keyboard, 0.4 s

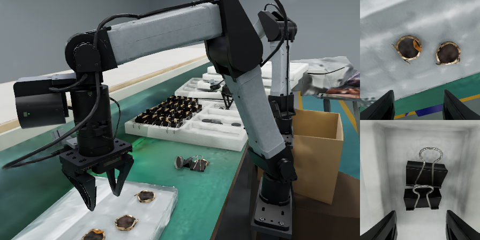R 227 348 1265, -8 99 7, 36 -3 93, 50. L -137 280 421, 1 100 0, 65 -1 76, 51. Camera 411, 0 32 95, 100 1 0

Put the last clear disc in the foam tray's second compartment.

R> a1 r44 w1 i1 x1 L> x1
